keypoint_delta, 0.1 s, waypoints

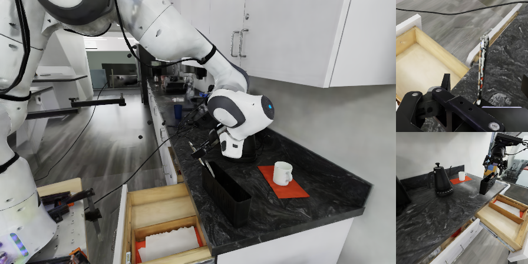R 9 344 686, -52 65 55, 58 -20 79, 87. Camera 724, 0 36 93, 100 -1 0

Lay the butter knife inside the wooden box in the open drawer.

R492507507524493530476508469
